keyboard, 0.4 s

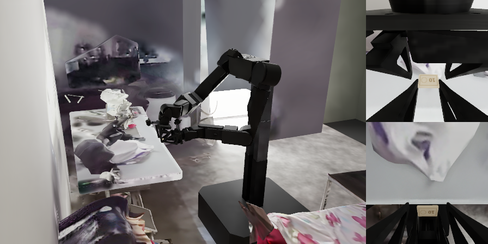R -126 719 1695, -20 98 -6, -31 -1 95, 67. L -104 729 1702, -94 13 -31, -31 0 95, 36. Camera 798, 0 34 94, 100 0 0

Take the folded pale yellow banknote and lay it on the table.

R> a5 r3 w33 l2 L> d8 f15 s20 i1 e1 l4 x11
